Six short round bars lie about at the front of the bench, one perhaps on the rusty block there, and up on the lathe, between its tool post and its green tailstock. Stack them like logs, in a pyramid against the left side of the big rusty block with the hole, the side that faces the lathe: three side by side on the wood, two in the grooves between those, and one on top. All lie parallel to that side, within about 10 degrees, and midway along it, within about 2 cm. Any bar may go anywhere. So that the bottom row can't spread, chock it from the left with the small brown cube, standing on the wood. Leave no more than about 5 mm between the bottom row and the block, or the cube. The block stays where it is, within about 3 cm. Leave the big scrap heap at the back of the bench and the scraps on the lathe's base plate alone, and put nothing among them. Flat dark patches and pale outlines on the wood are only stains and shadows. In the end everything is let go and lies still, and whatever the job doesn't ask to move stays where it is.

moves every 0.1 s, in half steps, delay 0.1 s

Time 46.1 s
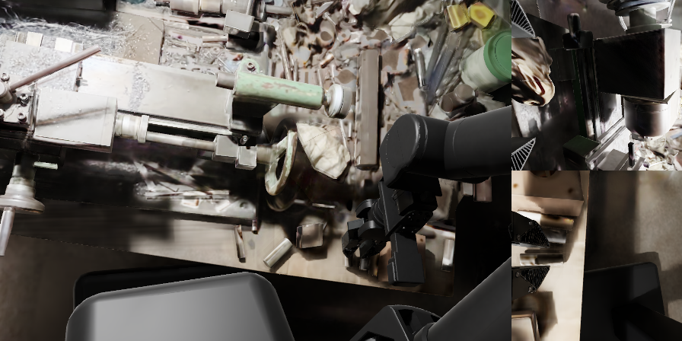C575 R587709250503593464401506509031e588566263 L393658270529559576594499465108e406654158

R456434531504520498530
R444440530506528498512
R465464517504518500500e496472472
R493486509e509490483
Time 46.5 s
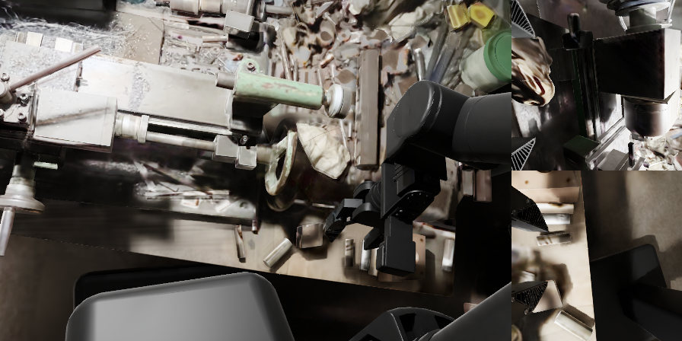C575 R579698255499594467403507523061e583559258 L393658270529559576594499465108e406654158

hold
hold
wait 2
R496502500500504500500e502500498
R484504499502520504500e514500493
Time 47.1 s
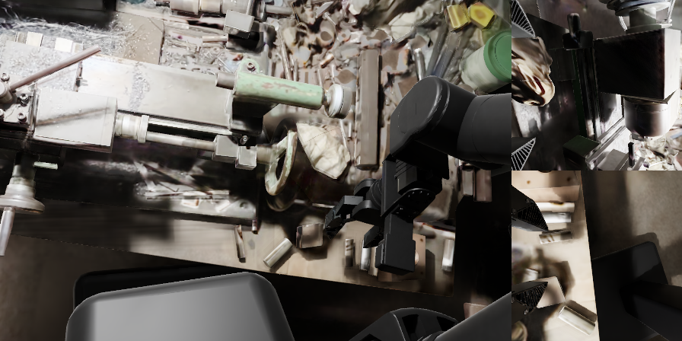C575 R578698255498594467403506525061e586558256 L393658270529559576594499465108e406654158

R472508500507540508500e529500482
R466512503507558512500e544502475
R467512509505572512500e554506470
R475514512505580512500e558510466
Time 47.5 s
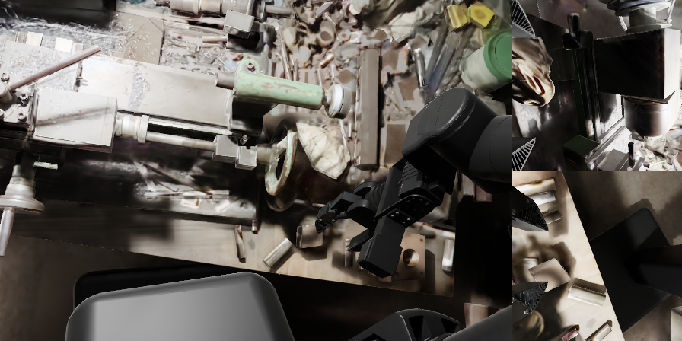C575 R572699256482595474416499554061e591558253 L393658270529559576594499465108e406654158

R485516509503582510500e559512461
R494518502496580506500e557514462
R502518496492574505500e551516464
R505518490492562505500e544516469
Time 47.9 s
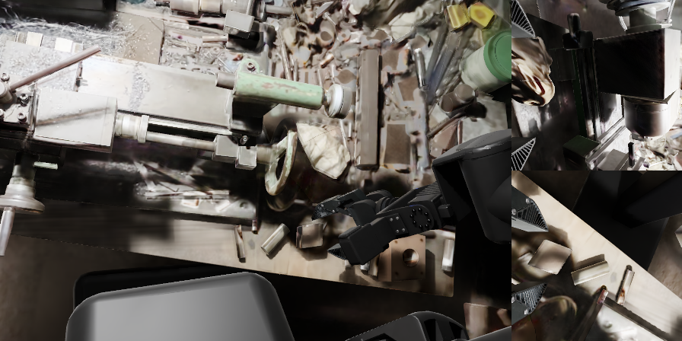C575 R569703259465593491465496594061e603561246 L393658270529559576594499465108e406654158

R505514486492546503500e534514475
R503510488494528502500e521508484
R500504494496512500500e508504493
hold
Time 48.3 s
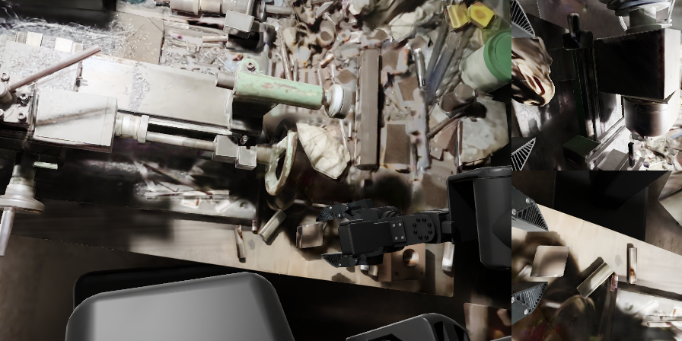C575 R570706257463593496488499599061e608563242 L393658270529559576594499465108e406654158

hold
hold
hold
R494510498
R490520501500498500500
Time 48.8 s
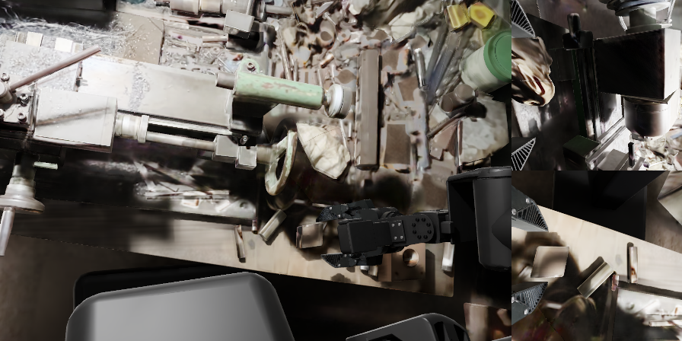C575 R570706257463593496488500599061e608564242 L393658270529559576594499465108e406654158

R486526499
R488524501
R488524499
R490524499
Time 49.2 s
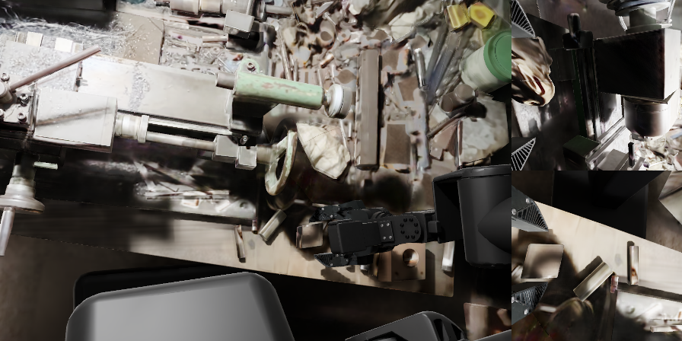C575 R568710257463593495487500599061e610568245 L393658270529559576594499465108e406654158

R490522499
R494514498
R496510498
R498508500
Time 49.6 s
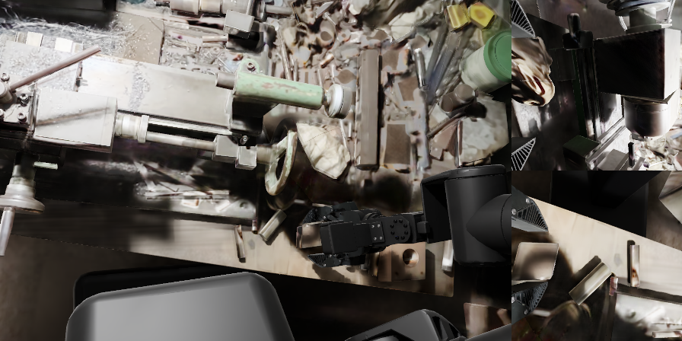C575 R566714257463593495487500599061e612571247 L393658270529559576594499465108e406654158

R498506500500500500460
R500502502500500500460
R502502502500500500460
R502502502500500500460
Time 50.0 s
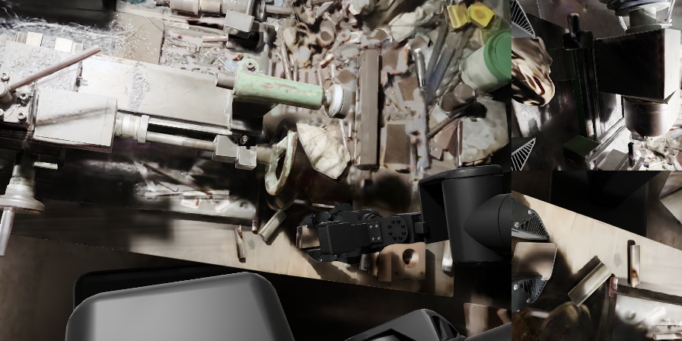C575 R566714257463593495487500599042e612572247 L393658270529559576594499465108e406654158

R502502500502500500460
R500500500502500500460
R504490500
R508478497
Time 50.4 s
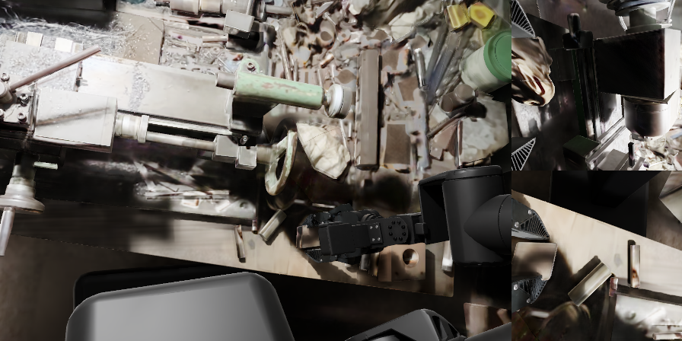C575 R566714257463593496487499599042e612571246 L393658270529559576594499465108e406654158

R517468489
R529468480
R523482486
R510494497
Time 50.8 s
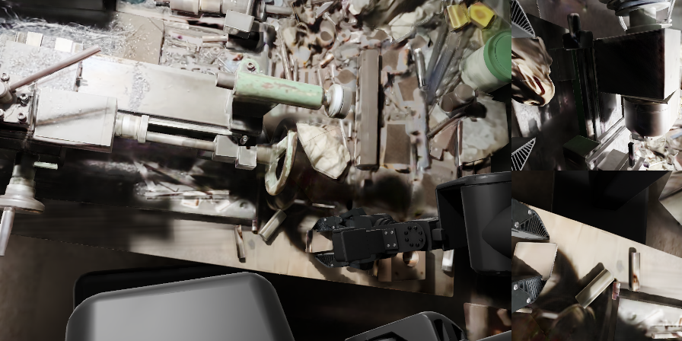C575 R570709254463593496487499599042e610567244 L393658270529559576594499465108e406654158

R498498500
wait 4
R508500493
R519504487
R529508486500500500490
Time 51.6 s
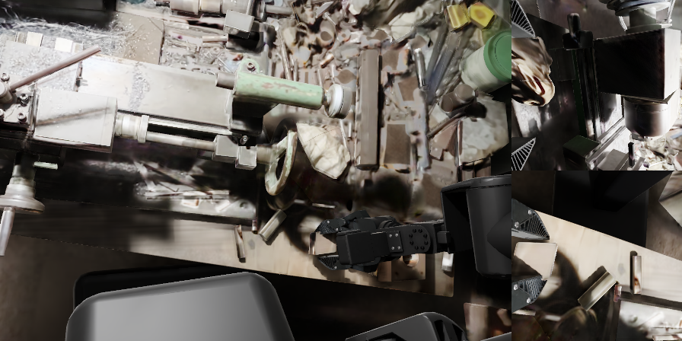C575 R571709253462593496486499599042e610566243 L393658270529559576594499465108e406654158

R527508486
R525508486500498500490
R527506484
R519506489
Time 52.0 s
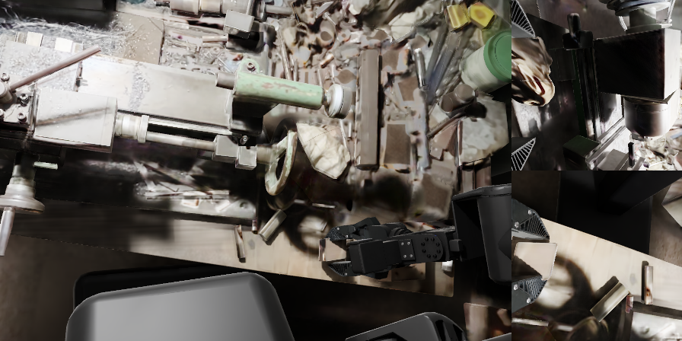C575 R576710250462593495485499599042e612567242 L393658270529559576594499465108e406654158

R514514493
R510522499
R510520499
R506514500
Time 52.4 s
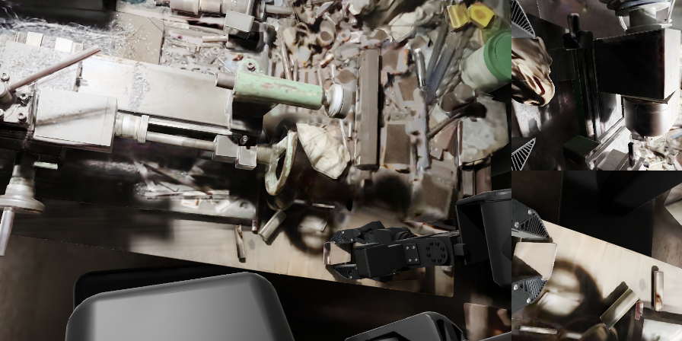C575 R579713249463593495485499599042e614570242 L393658270529559576594499465108e406654158

R504512500
R510508499
R514504499
R518502499
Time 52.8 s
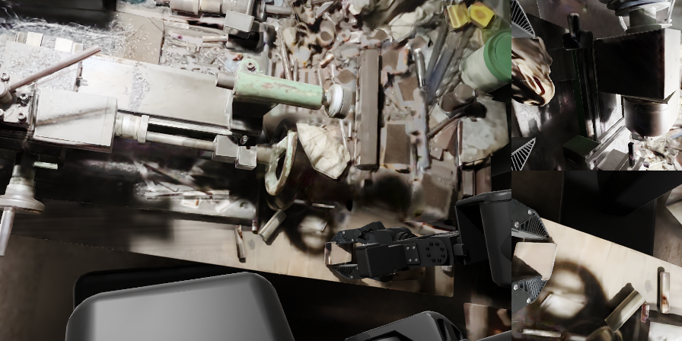C575 R580715249462593495485499599042e615571242 L393658270529559576594499465108e406654158

R520502499
R520502499
R520502499
R516502499
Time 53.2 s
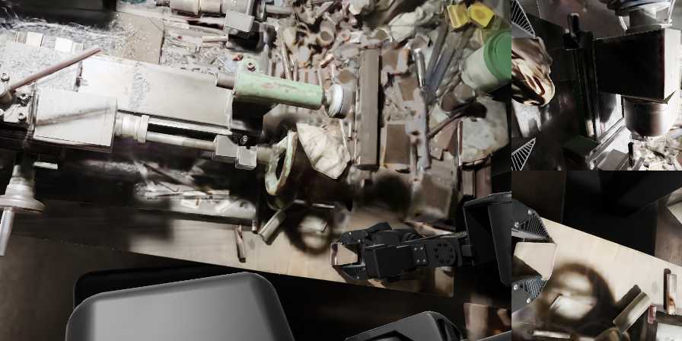C575 R584715249462592495485499599042e615571241 L393658270529559576594499465108e406654158

R514502499
R510502499
R508502499
R506502498500500500514
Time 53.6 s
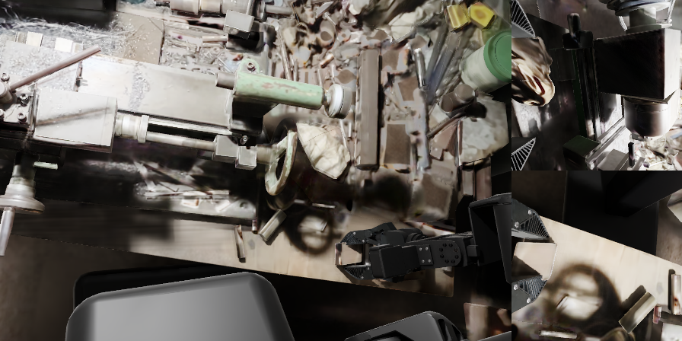C575 R585715249462593495485499599042e615572241 L393658270529559576594499465108e406654158

R504502498500500500512
R504502500500500498510
R504502500
hold
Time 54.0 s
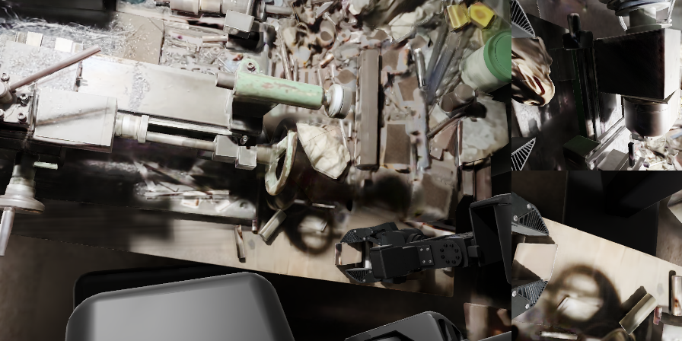C575 R586715249462593495485499599052e615572241 L393658270529559576594499465108e406654158

hold
hold
R502480500
R500456500
R502444500500500500525
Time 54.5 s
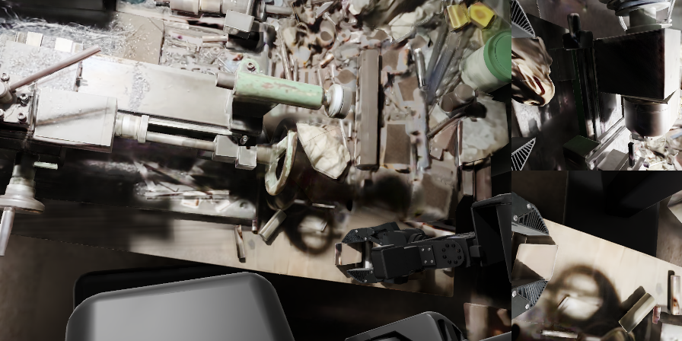C575 R586711249463593495485499599052e613568240 L393658270529559576594499465108e406654158

R502442500500500500525
R504466500500500500519
R502488500500500500507
hold
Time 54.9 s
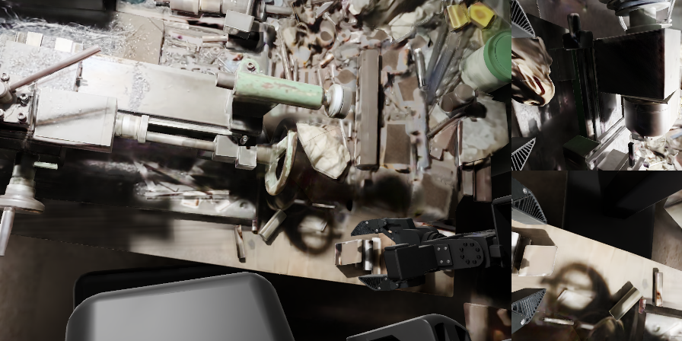C575 R586704249462593495485499599076e609562239 L393658270529559576594499465108e406654158

hold
hold
R484500503500504502500e498502506
R445500516503518512500e496508520
R398500530506534524500e493518541
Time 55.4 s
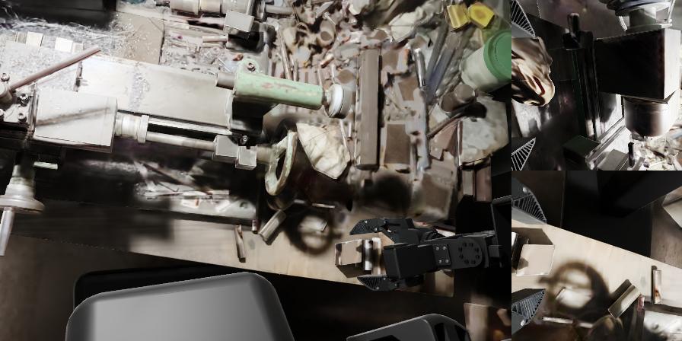C575 R581704251459591499491497600076e608563241 L393658270529559576594499465108e406654158

R370498534502548528500e490530557
R370500534498558526500e487538563
R392506526496564520500e487546565
R423514512491566511500e487550563
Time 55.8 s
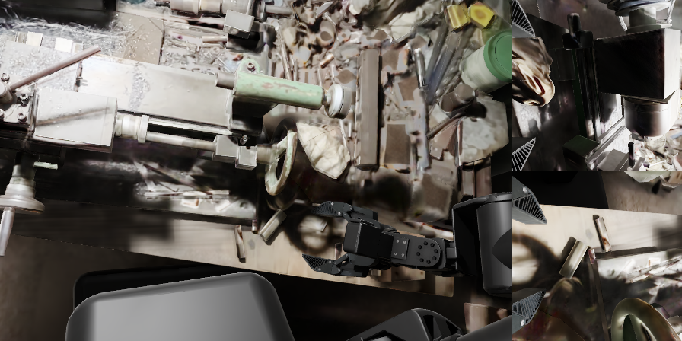C575 R560703260449584519528495596076e606568250 L393658270529559576594499465108e406654158

R453520493486558503500e488548555
R473520482486544499500e491542543
R487516481490528499500e494528527
R493506486494510500500e497514512
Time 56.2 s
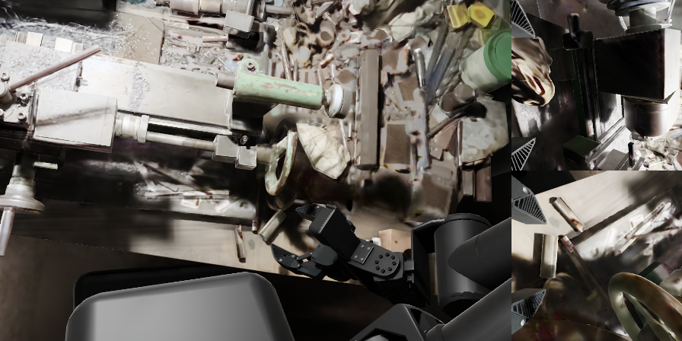C575 R552707260458585532563502578076e604576259 L393658270529559576594499465108e406654158

R498502494
hold
hold
hold
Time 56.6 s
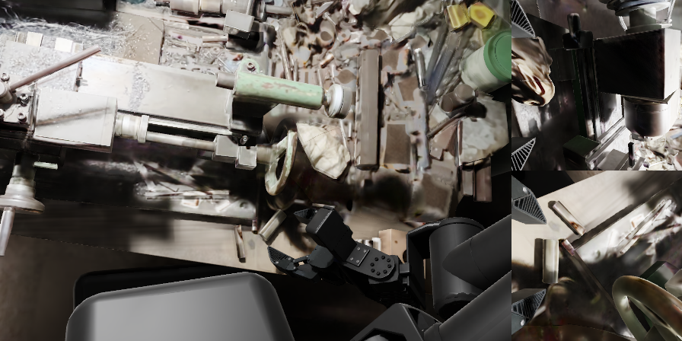C575 R552707260458585532564503577076e604578261 L393658270529559576594499465108e406654158

R494510504
R489520509
R485524511
R487522509
R486522507
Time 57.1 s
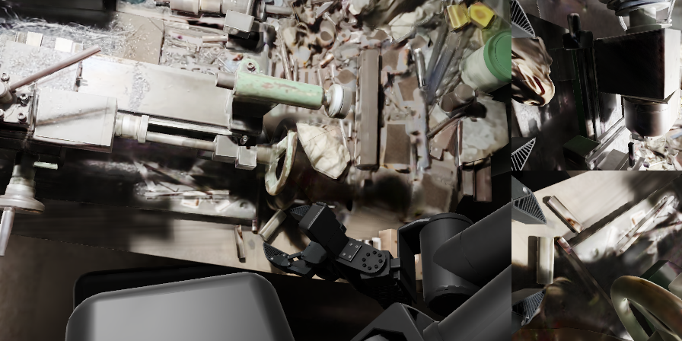C575 R550711261458585532564503577076e605581262 L393658270529559576594499465108e406654158

R486526507
R488520507
R492514505
R494510502
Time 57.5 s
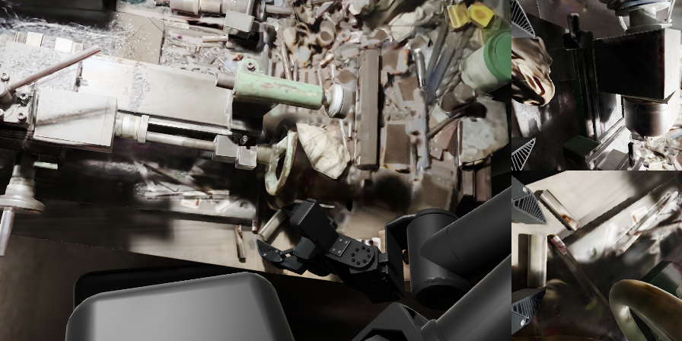C575 R548715263458585531563503577076e605586264 L393658270529559576594499465108e406654158

R498506500500500500460
R500502500500500500460e493506509
R500502500500500500460e492504507
R500502498500500498460
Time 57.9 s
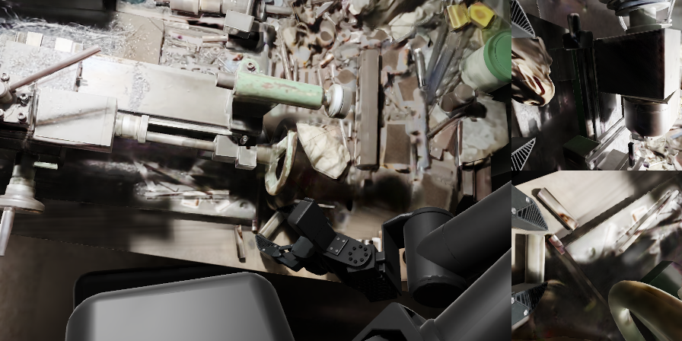C575 R548716263458585532563503577062e605587265 L393658270529559576594499465108e406654158

R500502498500500498460
R500502498500500500460
R511482491
R521464484
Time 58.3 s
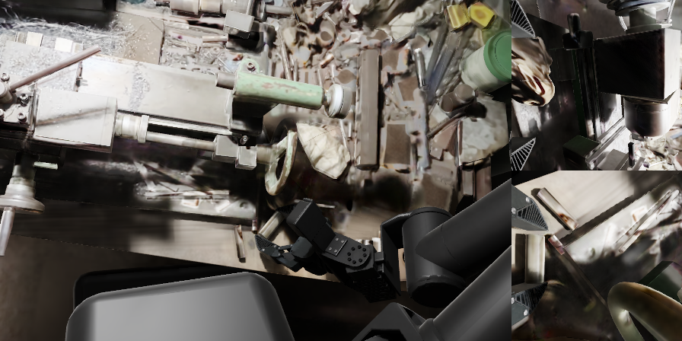C575 R548715262458585531563503577062e604584264 L393658270529559576594499465108e406654158

R530444476500496496490
R538436467500492494490
R543434461497484486490
R549440456495478480490
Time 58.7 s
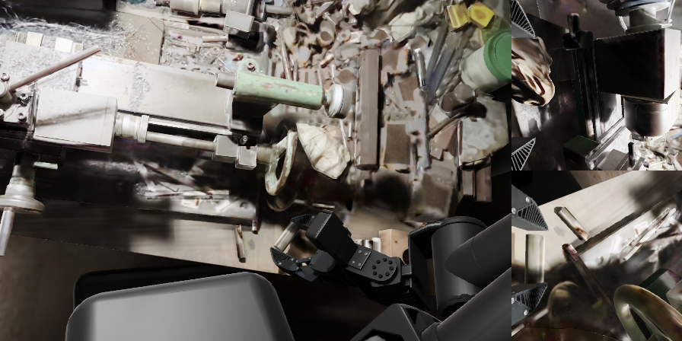C575 R555703255460587527558502582062e599572260 L393658270529559576594499465108e406654158

R530462476499486486490
R514486497
Re492502507
Re493502509
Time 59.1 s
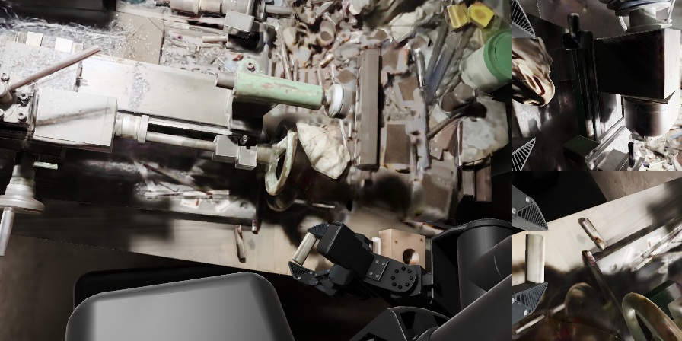C575 R559699252463590524553499585062e591562258 L393658270529559576594499465108e406654158

hold
hold
hold
R540514493497482492490e494496500
R645538477489442467490e482488497
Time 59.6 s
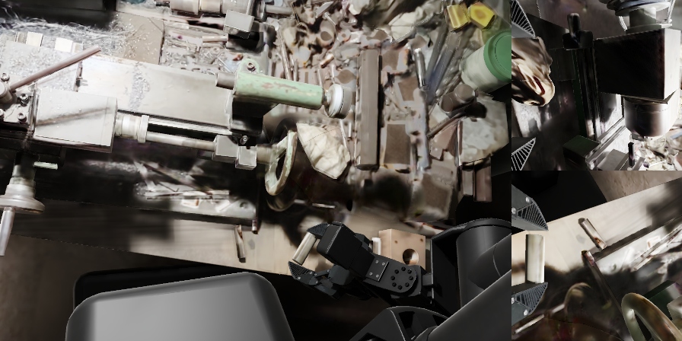C575 R559699251463590522551499586062e590562258 L393658270529559576594499465108e406654158

R761540479481418439490e471478494
R757514501485434439490e475480494
R633496512496472468490e488490497
R529496506500494494490
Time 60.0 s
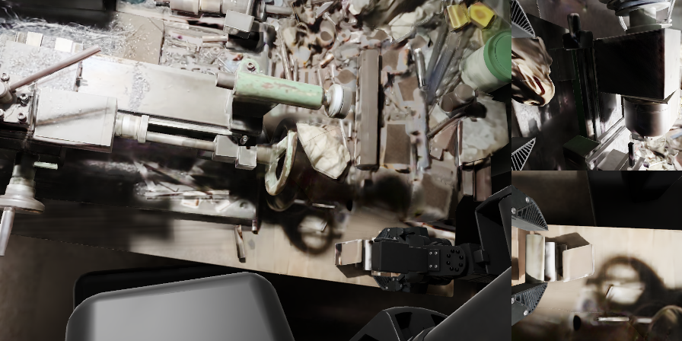C575 R600704248490599501508500600062e587560258 L393658270529559576594499465108e406654158

hold
hold
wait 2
R500512498
R498524498
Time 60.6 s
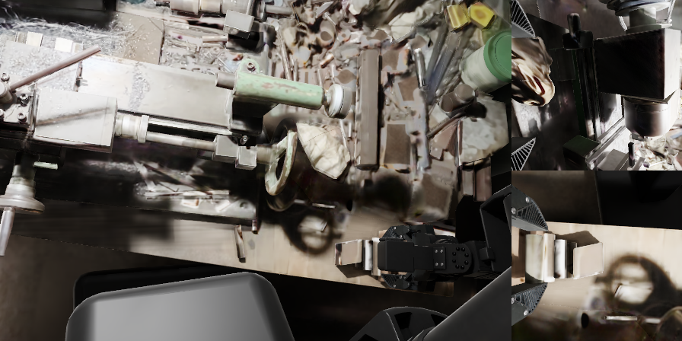C575 R601705248491600500507500600062e587560258 L393658270529559576594499465108e406654158

R496532498500502500490
R496524498
R496524500e524514498
R496526502e526518500
